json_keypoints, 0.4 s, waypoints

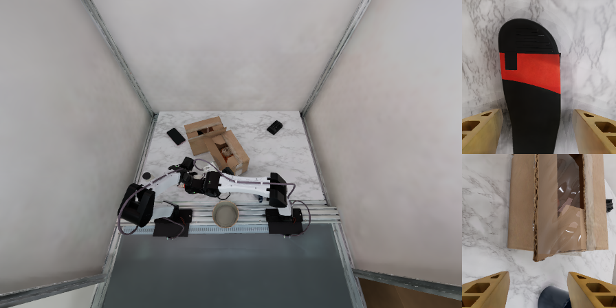R 173 22 184, 68 -20 -71, 39 -72 57, 49. L 175 196 14, 5 -25 -97, -99 -11 -3, 58. Camera -157 1 984, 49 -1 -87, -1 -100 1
{"right": {"points": [91.9, 46.1, 268.8, 160.0, 46.9, 164.2, 186.5, -2.6, 203.6]}, "left": {"points": [168.4, 225.7, 130.0, 136.0, 192.0, 12.8, 213.5, 200.7, 14.9]}}

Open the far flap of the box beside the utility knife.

{"right": {"points": [91.9, 45.9, 268.8, 160.2, 46.4, 164.6, 186.3, -2.0, 203.1]}, "left": {"points": [189.4, 230.5, 186.6, 160.0, 197.2, 68.5, 237.1, 209.0, 71.7]}}
